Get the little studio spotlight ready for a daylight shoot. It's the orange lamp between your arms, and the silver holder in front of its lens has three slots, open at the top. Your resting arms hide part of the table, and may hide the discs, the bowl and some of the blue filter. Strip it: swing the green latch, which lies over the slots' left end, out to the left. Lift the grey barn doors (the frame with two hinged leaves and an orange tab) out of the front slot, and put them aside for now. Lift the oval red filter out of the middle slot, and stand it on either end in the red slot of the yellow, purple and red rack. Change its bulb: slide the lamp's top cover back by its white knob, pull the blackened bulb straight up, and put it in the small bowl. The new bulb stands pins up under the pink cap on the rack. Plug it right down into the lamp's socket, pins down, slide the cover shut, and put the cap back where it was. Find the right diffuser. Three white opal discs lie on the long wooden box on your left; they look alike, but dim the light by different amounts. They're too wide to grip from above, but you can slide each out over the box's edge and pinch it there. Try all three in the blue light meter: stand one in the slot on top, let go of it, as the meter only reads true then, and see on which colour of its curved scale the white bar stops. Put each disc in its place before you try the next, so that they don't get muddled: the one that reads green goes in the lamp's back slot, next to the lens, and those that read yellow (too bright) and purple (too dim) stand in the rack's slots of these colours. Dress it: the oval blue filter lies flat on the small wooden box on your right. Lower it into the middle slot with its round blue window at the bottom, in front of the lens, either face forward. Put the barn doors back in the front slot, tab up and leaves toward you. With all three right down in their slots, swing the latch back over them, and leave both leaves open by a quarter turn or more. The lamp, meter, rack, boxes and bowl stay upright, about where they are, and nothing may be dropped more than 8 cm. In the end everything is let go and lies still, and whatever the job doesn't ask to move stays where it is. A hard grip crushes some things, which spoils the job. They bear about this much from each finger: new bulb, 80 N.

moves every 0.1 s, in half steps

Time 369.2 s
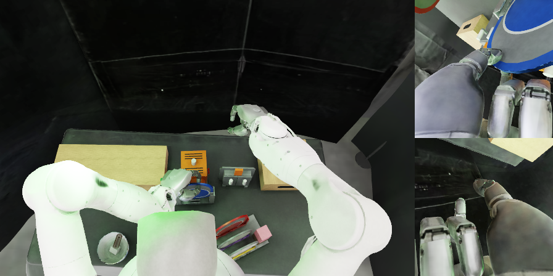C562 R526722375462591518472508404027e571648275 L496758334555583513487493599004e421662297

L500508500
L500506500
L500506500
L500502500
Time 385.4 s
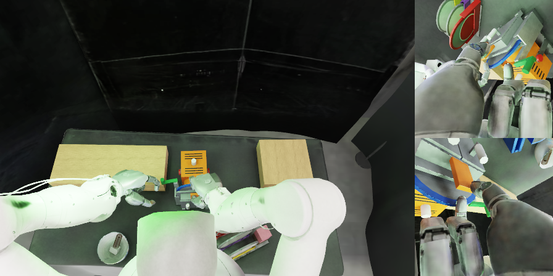C562 R494758326474596508498508400017e551648283 L457748320543589482512514598038e396643270

hold
hold
R500488497500500500521
R499476496500500500521
R500470497500500500512
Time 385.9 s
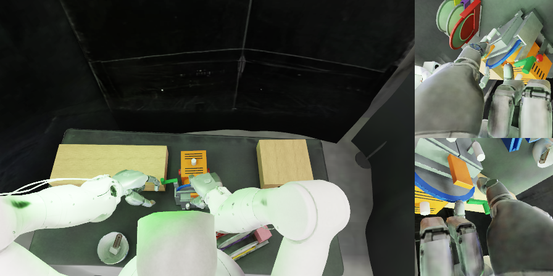C562 R494755326475596508498508400036e552646281 L457748320543589482512514598038e396643270

R500472497
R500476497
R499488498
R499496498
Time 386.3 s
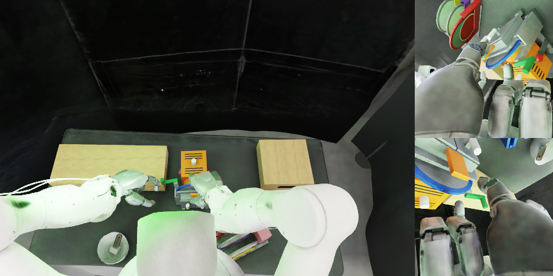C562 R494751325475596508498508400038e554643278 L457748320543589482512514598038e396643270

hold
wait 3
R559474563506522495500e520490484
R680420658517564486500e559476452
R710404657520572486500e567478446
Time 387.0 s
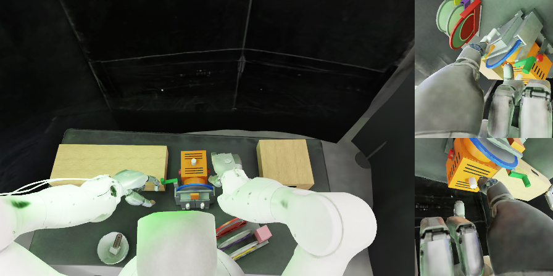C562 R511744341483597518477514404038e559641274 L457748320543589482512514598038e396643270

R608448570510536497500e534490472
R523488512503508500500
hold
hold
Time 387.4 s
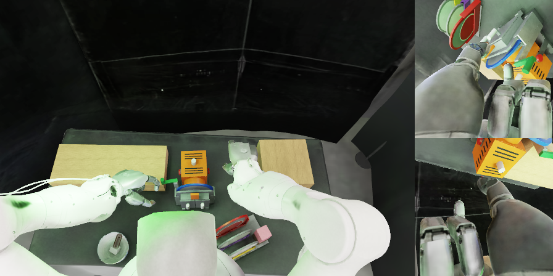C562 R525737350488596525462519409038e563639270 L457748320543589482512514598038e396644270

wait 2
L504504512503498497500e496508508
L517510537508492491500e491530528
L527516565513486484500e486552543
L529520577515480480500e482566548
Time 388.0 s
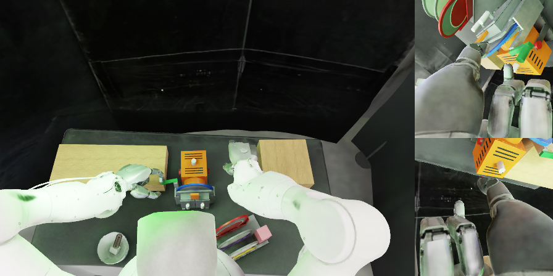C562 R525737350488596525462519409038e563639270 L462750330551586493505506600038e394650275

L518520570513478481500e483564539
L508514545507482489500e488544523
L502506519502492496500e495518509
L501502504
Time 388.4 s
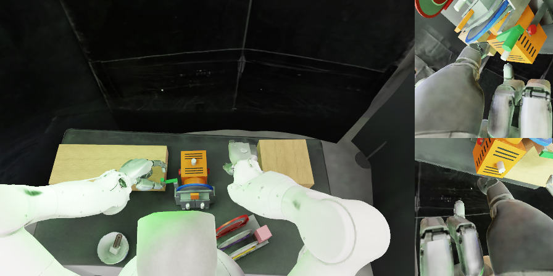C562 R525737350488596525462519409038e563639270 L463752338557582502496501600038e392658280

hold
hold
hold
L500512500
L500524500
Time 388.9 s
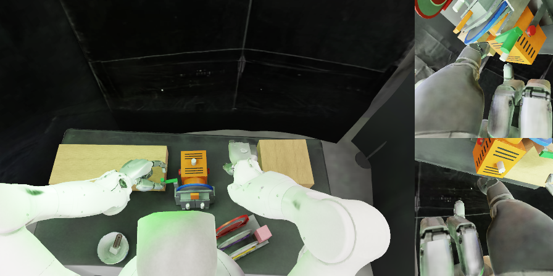C562 R525737350488596525462519409038e563639270 L463754338557582502496501600038e392659281

L500520500
L500520500500500500495
L500524500500500500495
L500520500
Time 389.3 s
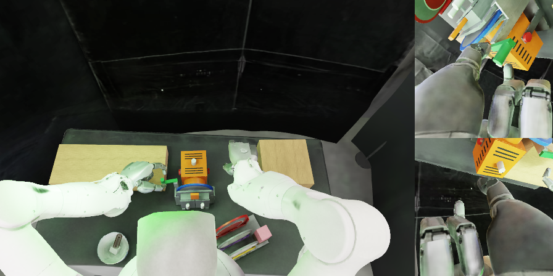C562 R525737350488596525462519409038e563639270 L463759338557582502495501600035e393662284

L500508500500500500466
L500502500500500500466
L500500500500500500491
L500500500500500500491
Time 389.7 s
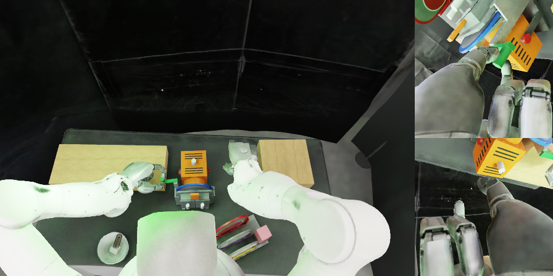C562 R525737350488596525462519409038e563639270 L463759338557582502496501600012e393663284

L500500500500500500491
L504500492
L505500483
L508500481
L510500481
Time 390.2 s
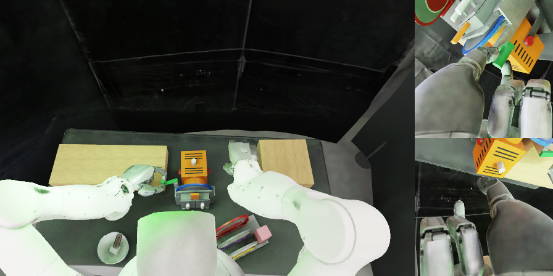C562 R525737350488596525462519409038e563639270 L464759336557582502495501600012e393662284

L510500481
L512500483
L513500484e493508498
L514500486e492510499
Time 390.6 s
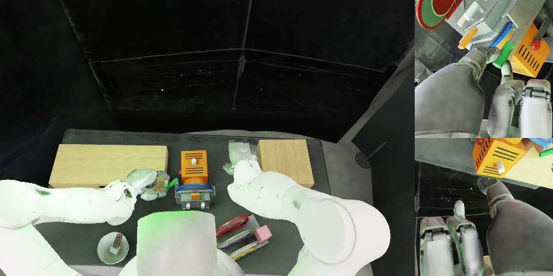C562 R525737350488596525462519409038e563639270 L467759332557582502496501600012e393662284

L508500494
L509500495
L511500494
L511500494
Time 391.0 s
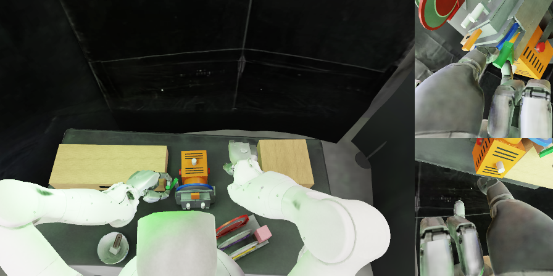C562 R525737350488596525462519409038e563639270 L469759330557582502496501600012e393663284

L509500495
L510500497e492512499
L509500498e489514499
L507500499
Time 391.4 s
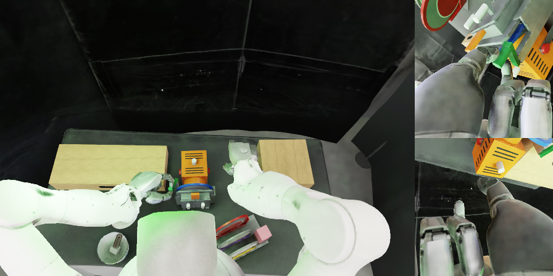C562 R525737350488596525462519409038e563639270 L471759329557582501496501600012e393664285

L507500499
L506500501
L506500501
L506500501e490512498
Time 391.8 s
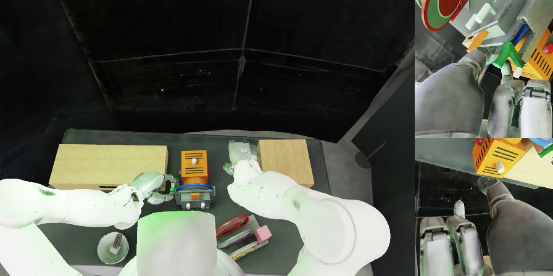C562 R525737350488596525462519409038e563639270 L473759329557582501496501600012e393665285

L504500502e487514497
L501500502
L504500502
L507500502
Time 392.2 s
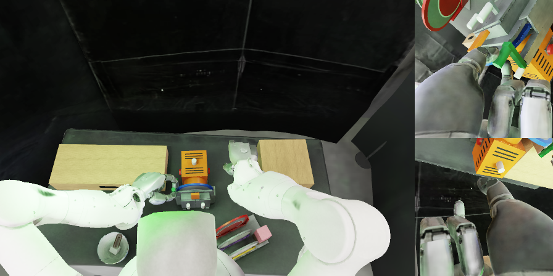C562 R525737350488596525462519409038e563639270 L474759329557582501496501600012e392666285

L507500502
L504500502e492512499
L504500502e490514498
L504500502
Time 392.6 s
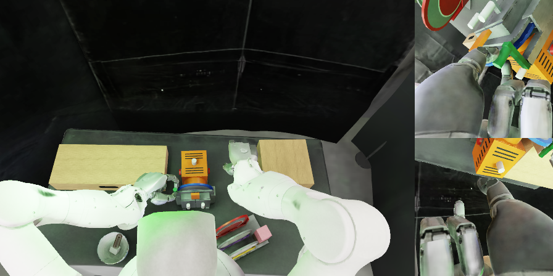C562 R525737350488596525462519409038e563639270 L475759328557582501496501600012e392668285

hold
hold
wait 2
L500500503500500500522
L500500503500500500522
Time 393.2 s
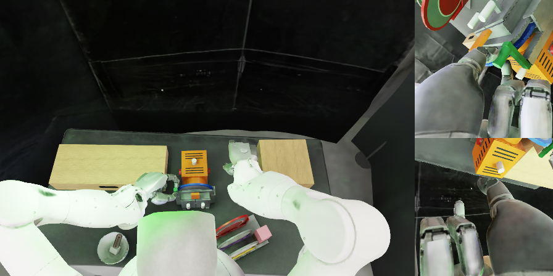C562 R525737350488596525462519409038e563639270 L476759329557582501496501600012e392668286

L498500501500500500516
hold
hold
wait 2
L500488500500500500505
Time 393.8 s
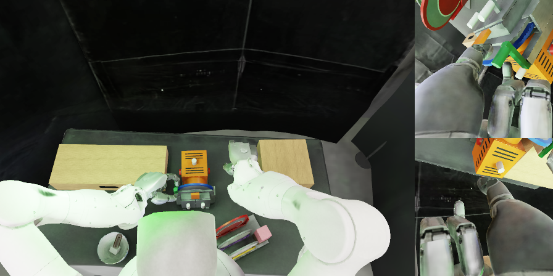C562 R525737350488596525462519409038e563639270 L475759329557582501496501600029e392668285

L500476500500500500505
L500472500
L498472501
L500474503
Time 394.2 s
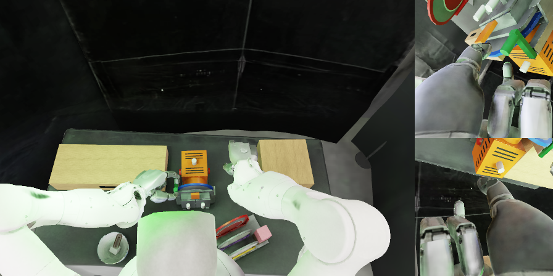C562 R525737350488596525462519409038e563639270 L475753329557582501496501600032e390665283

L500486503
hold
hold
hold
R497502500500496500500e501502502
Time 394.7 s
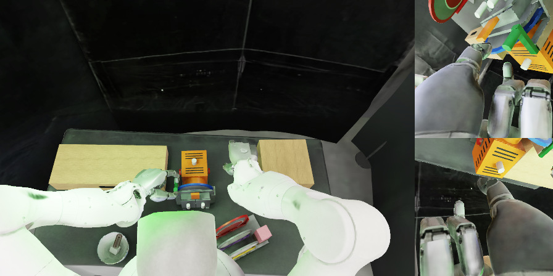C562 R525737350488596525463519409038e563639270 L476752329557582501496501600032e390664282

R491504502502488499500e504504505
R484508503505476496500e506508508
R477514498506466495500e509512511
R472520491506458495500e513516513
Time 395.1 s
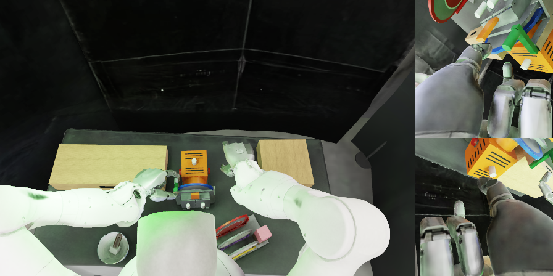C562 R521739350486595526483524404038e565641272 L475752329557582501496501600032e390664282

R469526484507450492500e515520516
R470534473507444492500e515522516
R472540459504440492500e517522515
R476544448501440489500e517524515
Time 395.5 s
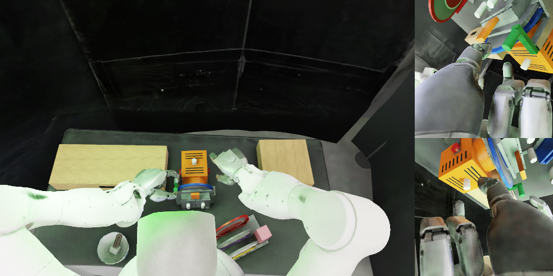C562 R514747343481596523526527407038e568646275 L475752329557582501496501600032e390664282

R482548440500440490500e517524515
R491550432498442491500e516524513
R501548432497446490500e514522511
R507544435497452490500e513520510
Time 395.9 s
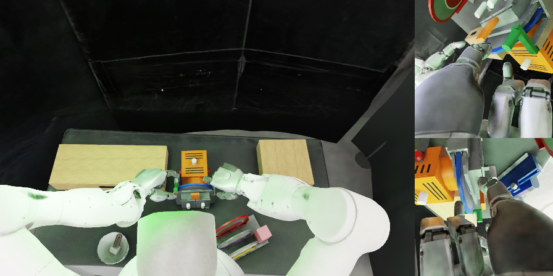C562 R513757329481597513564523427038e571650277 L475752329557582501496501600032e390664282

R510538443495460491500e512516508
R509528457497470493500e508512507
R507516477497482497500e505508503
R504506492499494498500e501504502
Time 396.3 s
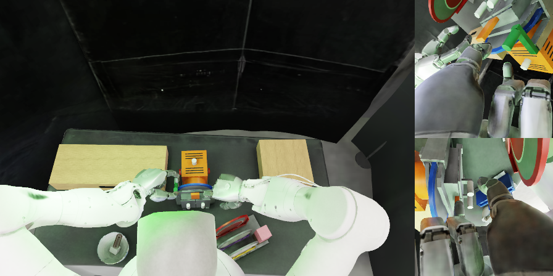C562 R514762322483598508578518439038e573653278 L475752329557582501496501600032e390664282

hold
hold
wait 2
R491504495504484492500e494502505
R475510495510450471500e480506516
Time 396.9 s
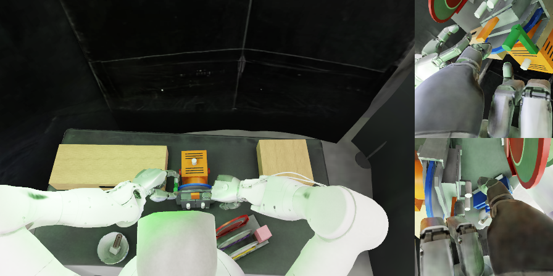C562 R513762321489599509585514449038e572653279 L475752329557582501496501600032e390664282

R468512505516432456500e470510524
R477506513515448465500e475508520
R491502508509478485500e489504509
hold
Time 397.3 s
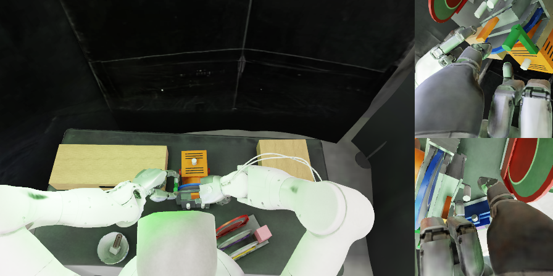C562 R509763323505599516597499477038e568654283 L475752329557582501496501600032e390664282

hold
hold
hold
R500504500500500500516
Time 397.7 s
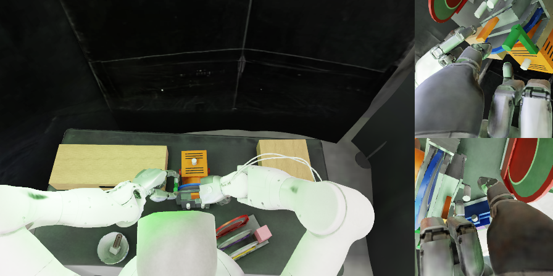C562 R509764323505599516597499477042e568654283 L475752329557582501496501600032e390664282

R500506500500500500516
R502508499500500500524
R502508499500500500518
R500518500500500500509
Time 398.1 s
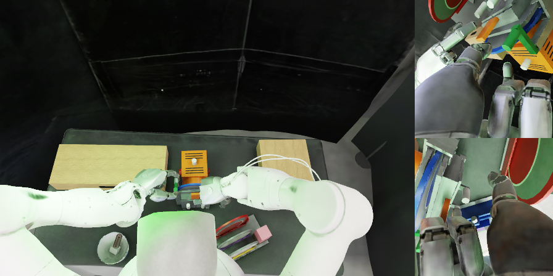C562 R509765323505599516597499477068e568655283 L475752329557582501496501600032e390664282

R501526502
R500528500
R500520500
R500514500
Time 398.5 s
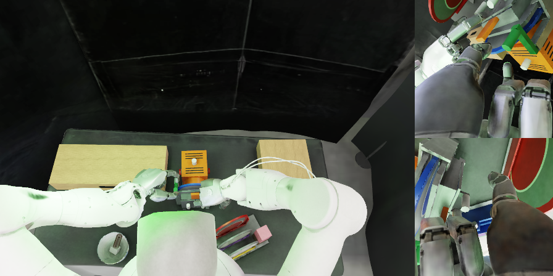C562 R509770323505599516597499477069e567658286 L475752329557582501496501600032e390664282

R500514500
R503508500
R507502502
R511500504
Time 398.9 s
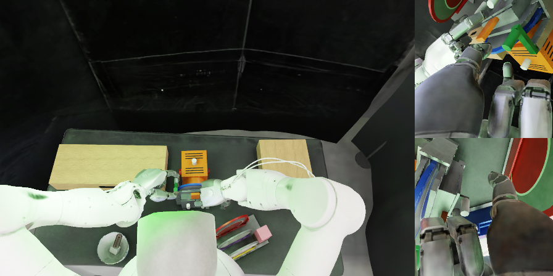C562 R510772323505599516597499477069e567659286 L475752329557582501496501600032e390664282

R511500504
R511500494
R511500486
R515500483
